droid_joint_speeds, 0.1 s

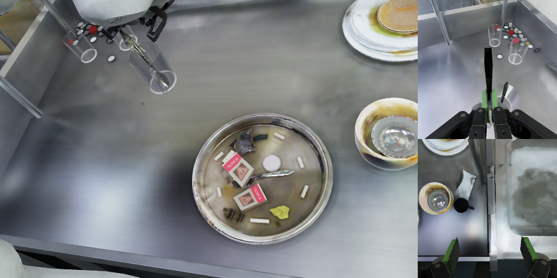R joints -3 -62 -7 -161 -3 125 -7, 346 -353 384, 44 1 -90, 3 -100 0, 88. L joints 6 1 -2 -129 76 133 -119, 592 482 299, 36 74 -57, 92 -38 8, 7. Camera 4 1 721, 51 35 -78, 20 -94 -28

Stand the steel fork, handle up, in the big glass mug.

[0.00, 0.00, 0.00, 0.00, 0.00, 0.00, 0.00, 0.00, 0.06, 0.47, 0.08, 0.36, 0.14, 0.14, -0.10, 1.00]
